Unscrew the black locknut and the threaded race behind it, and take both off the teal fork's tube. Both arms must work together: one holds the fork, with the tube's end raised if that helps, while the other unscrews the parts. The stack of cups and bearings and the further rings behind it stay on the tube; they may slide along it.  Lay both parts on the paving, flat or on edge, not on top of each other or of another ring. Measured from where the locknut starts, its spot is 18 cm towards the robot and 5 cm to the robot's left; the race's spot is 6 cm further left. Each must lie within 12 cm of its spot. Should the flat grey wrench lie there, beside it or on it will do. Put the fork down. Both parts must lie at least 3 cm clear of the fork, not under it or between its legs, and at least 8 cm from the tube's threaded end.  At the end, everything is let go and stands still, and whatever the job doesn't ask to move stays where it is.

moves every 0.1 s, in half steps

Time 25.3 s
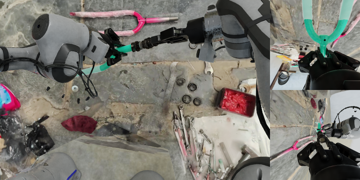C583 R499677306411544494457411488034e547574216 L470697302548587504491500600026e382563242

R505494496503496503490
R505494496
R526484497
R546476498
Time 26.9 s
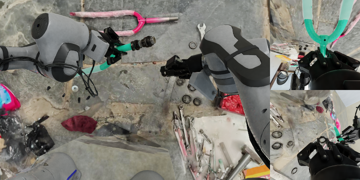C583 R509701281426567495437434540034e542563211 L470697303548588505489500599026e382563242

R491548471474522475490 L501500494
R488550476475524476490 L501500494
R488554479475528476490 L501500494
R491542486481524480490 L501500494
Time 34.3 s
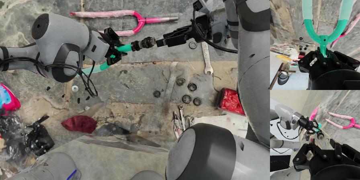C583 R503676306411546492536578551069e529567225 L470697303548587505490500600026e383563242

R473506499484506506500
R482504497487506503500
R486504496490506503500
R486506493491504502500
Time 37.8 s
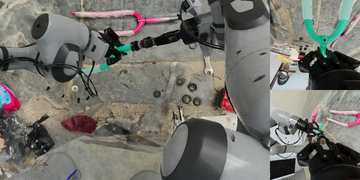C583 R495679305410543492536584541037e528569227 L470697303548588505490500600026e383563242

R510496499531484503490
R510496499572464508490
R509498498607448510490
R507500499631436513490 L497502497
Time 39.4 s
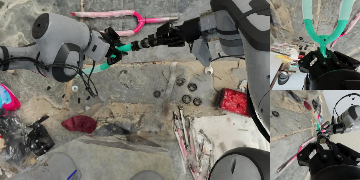C583 R497677306411545493454411505037e542571218 L471696303548587505490500600026e383563242

R495508494647422518490 L496504498
R493508495647424518490e541534487 L496504498
R499506496619438515490e535532489 L496504498
R505504496592450514490 L496504498
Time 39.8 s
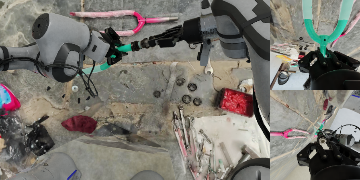C583 R497677305411545493470430436037e547573215 L471697303548587505490500600026e383563242

R506506498557468510490 L496504498
R502506499532480507490 L497504500
R500508500516488507490
R500508500509490505490
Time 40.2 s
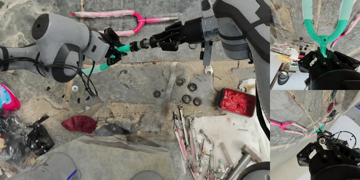C583 R498677305411545493477441423037e549574214 L470697303548588504490500600026e383563242

R500508500507492505490
R500506500505492503490
R500506500505494503490
R500506500504494505490
R521496503504494505490
R542486504504494505490
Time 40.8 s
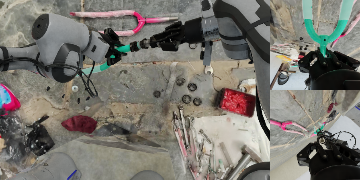C583 R498677305411545493477442422037e549574214 L470697302548588504490500600026e383563242

R566488492497496500490
R582492476491500495490
R568516451480506488490 L506496501
R550536429472510482490 L506496501
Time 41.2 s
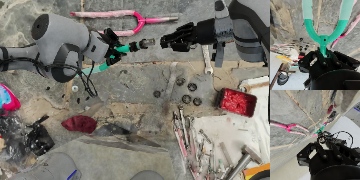C583 R508677303412547495472440425037e550573211 L470698302548588504490501599026e383563242

R528540430473508483490 L506496501
R514550423471510477490 L506496501
R510558421470512473490 L506496501
R508550431474510475490 L506496501
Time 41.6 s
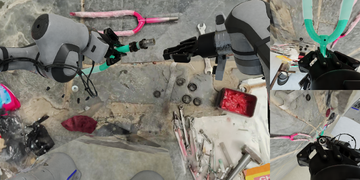C583 R510683294415553494462433436037e549569209 L470698302548588504490501599026e383563242

R504556429474512472490 L506496501
R499562430473516471490 L506496501
R498556439475514474490 L506496501
R487560438475514474490 L506496501
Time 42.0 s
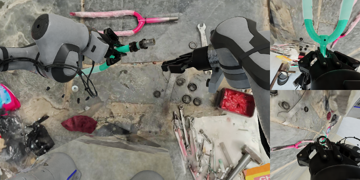C583 R509692285421561495450430449037e545564207 L470698302548588504490501599026e383563242

R478564443475516474490 L506496501
R476558450477516475490 L506496501
R468562452478518474490 L506496501
R463564455478518474490 L506496501
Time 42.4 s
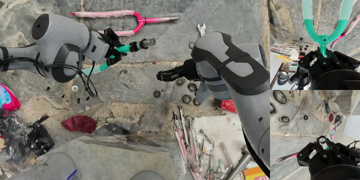C583 R505701277428569495438432462037e542562208 L470697302548588504490500600026e383563242

R461562460480518475490
R457564458480520475490
R455566459480522475490
R457566461481522477490
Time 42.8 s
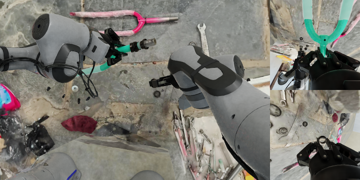C583 R498711271436576495426437476037e538561212 L471697302548588504490500600026e383563242

R457570461481522477490
R456574463481524477490
R456576466482524478490
R459586472482524481490
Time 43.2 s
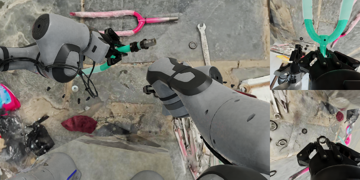C583 R492720265445583496417445491037e535563217 L471697302548588504490500600026e383563242

R461596475483524483490
R468600480483524486490
R475582489487518490490
R482576494489516493490
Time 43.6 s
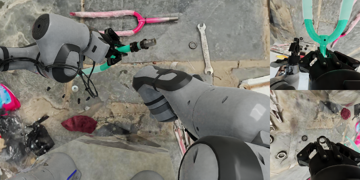C583 R488731261451587496413452504037e533570225 L471697302548588504490500600026e383563242

R487570503491514495490
R491566508492514496490
R489564509492512496490
R489560509493510498490
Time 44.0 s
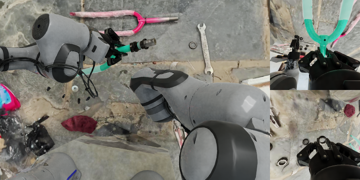C583 R487737260453588496412454511037e534575228 L471697302548588504490500600026e383563242

R491548510494506499490
R492544509496506498490
R494542508496506498490
R492542506496506498490
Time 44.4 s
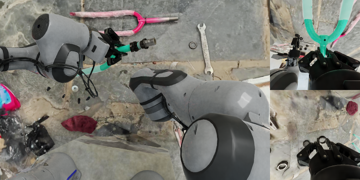C583 R487740260454589497412455514037e535578230 L471697303548588505490500600026e383563242

R489544506494504499490
R489544506493504498490
R491540508496504498490
R494534508e491530523
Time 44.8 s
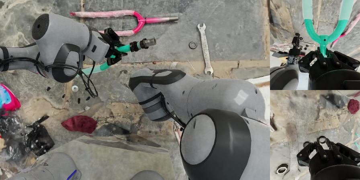C583 R487742260455589497412456517037e535581231 L471697303548588505490500600026e383563242

R494528508
R494526508
R494524508
R492524506
R492524506
R492524506
R492522506
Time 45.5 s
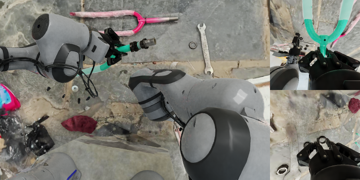C583 R487743260455589497412456518037e535582232 L471697303548588505490500600026e383563242

R492522506497498500524
R494522505497498500524
R495520504497498500524
R497516503497498500517
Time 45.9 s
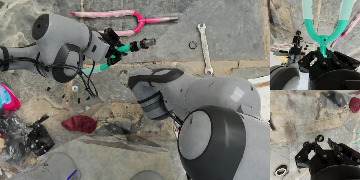C583 R486744260455589497412456517056e534582233 L471697303548588505490500600026e383563242

R496516501498500501508
R497514500
R497514500
R498514501
R498514501
R497514503
R497514503
R497514503
R498494501
R498474501
R508446501 L506516501498500504490
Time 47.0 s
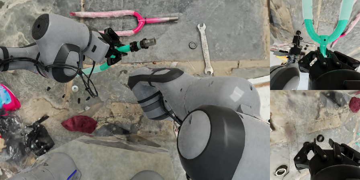C583 R486744261456590497412457518061e534581232 L471697303548588505490500599026e383563242

R517418502 L514530501499500508490
R522404498 L517540502499500511490
R539398494 L525564502498500517490
R554402489 L531580503498500523490
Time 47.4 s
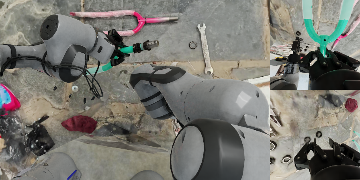C583 R490734263456590498411457517061e531572228 L473702302544590504491501600026e389564245

R568406485495498504500 L534592506499500527490
R553432482494498502500 L524570506499500521490
R559438480494498502500 L519572510499498521490
R563444482494496502500 L516574513501498523490
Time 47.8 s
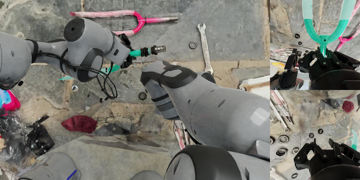C583 R499726264456590498412457518061e528563222 L478712302536593502491501600026e402567249

R573442481495496504500 L517586514499498527490
R557452484495496504500 L512568511499500521490
R561450486495498504500 L512572511501500523490
R564448489495496504500 L509578511499500524490
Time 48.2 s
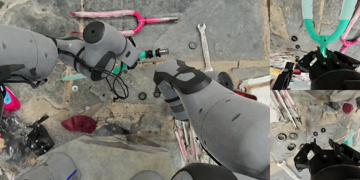C583 R510720263456590498411457518061e527558216 L481724302526597502490501600026e417574253

R572446492495496504500 L507588512500500528490
R569446495495496504500 L505596509497500531490
R559452495 L502594509497500531490
R545460491 L498584510497500528490
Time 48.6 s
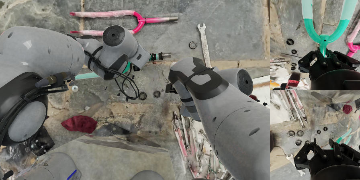C583 R520715263456590498411457518061e527554212 L483737302515599500490501600026e430582254

R532468492495498504500 L495570512499500524490
R519476489495498504500 L492548512500500518490
R509482490495498504500 L489536512501500517490
R504486489495496504500 L488528510500502516490
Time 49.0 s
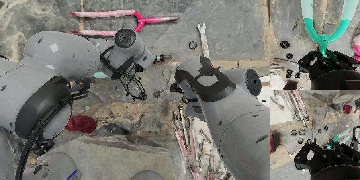C583 R523713264456590498411457518061e527553211 L484746302508600500490501599026e437589254

R502486490495496504500 L486524509500502516490
R502486490495496504500 L488520507500502516490
R502486490495498504500 L487518506500502516490
R502486490495498504500 L487516506500502516490
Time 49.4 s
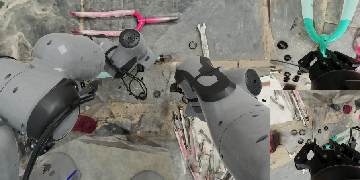C583 R523713264456590498411457518061e527553211 L484749303505600500489501599026e439591254

R502486490495498504500 L487522506500502513490
R501486489495498504500 L487528506501502510490
R501486489495498504500 L485528504501504510490
R504488492 L485528504501504510490
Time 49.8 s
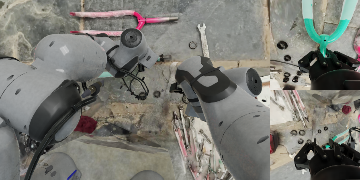C583 R523712263456590497412457518061e527553211 L484749303504600499489501599026e440591254

R504490492 L485528504501504510490
R504492492 L485528504502504509490
R504492492 L485528504502504509490
R502492493 L485528504502504509490
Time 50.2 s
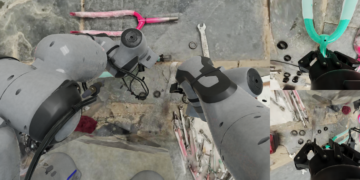C583 R523712263455589497412457518061e527553210 L484749303503600499489501599026e440591254

R503494495 L485528504501504507490
R502494496 L485528504501504507490
R500496497 L485528504501504507490
L485528504501504507490
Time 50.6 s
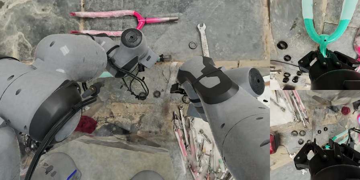C583 R523711262455589496412456518061e527553210 L484749303503600499489501599026e440591254

L485528504501504507490
L485526504501504507540
L485524504501504507540
L487508503501504507540
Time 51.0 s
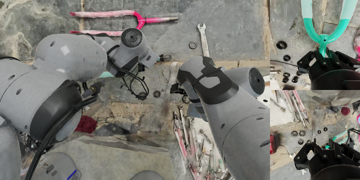C583 R523711262455589496412456518061e526552210 L484749303504600500489501599040e440591254

L487488500499504508531
L487452497499504508521
L486418493499504508512
L484388487498504510500
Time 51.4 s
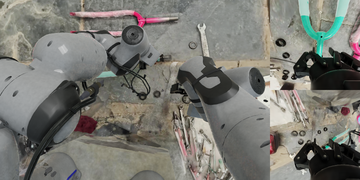C583 R523711262455589496412456518061e526552210 L486746306504600501489499599066e440590253

L479368478496502511500
L473376471496502511500
L469390466495502509500
L464430463494502508500
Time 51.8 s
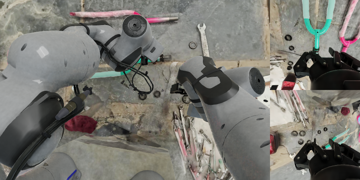C583 R523711262455589496412456518061e526552210 L489727308503600503490497599066e438577248

L464464463494502508500
L463490465494500508500
L467502467492500506500
L470504473492500506500
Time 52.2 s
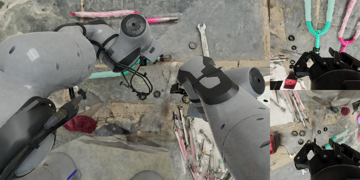C583 R523711262455589496412456518061e526552210 L487724306502600502490498599066e437573246

L472502476494502505500
L474500478494502505500
L474500478494502505500
L474500478495502507500
L474500478495502507500
L474500478495502507500
L474500478495502507500
L474500478495502507500
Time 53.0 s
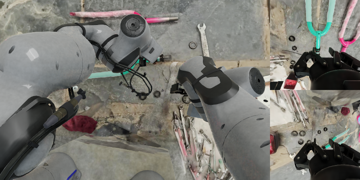C583 R523711262455589496412456518061e526552210 L487724305502600501490499599066e436573246

L476498481495502507500
L483496488
L489494496
L494496499
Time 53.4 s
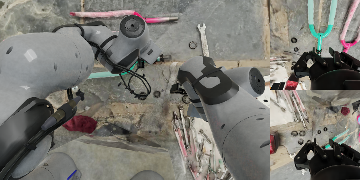C583 R523711262455589496412456518061e526552210 L485724303500600500490500599066e436572245

L494498499
L494498499
L494498499
L496498501
L496498501
L496498501
L496498501
L496498501
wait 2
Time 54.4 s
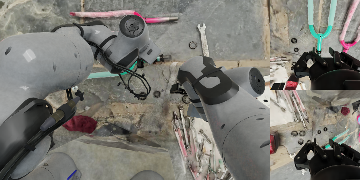C583 R523711262455589496412456518061e526552210 L484724303500600500490500599066e436572245

hold
hold
hold
hold
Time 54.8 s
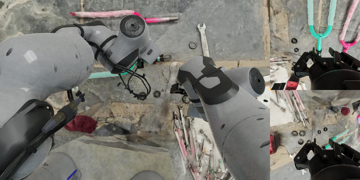C583 R523711262455589496412456518061e526552210 L484724303499600500491500600066e436571245

hold
hold
hold
hold
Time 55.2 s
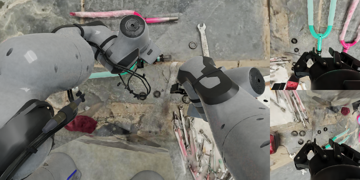C583 R523711262455589496412456518061e526552210 L484724303499600500491500600066e437571245

hold
hold
hold
hold
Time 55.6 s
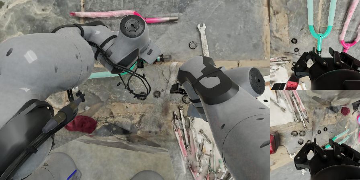C583 R523711262455589496412456518061e526552210 L484724303499600500491500600066e437571245

hold
hold
hold
hold
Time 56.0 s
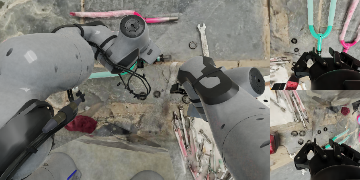C583 R523711262455589496412456518061e526552210 L484724303499600500491500600066e437571245

done
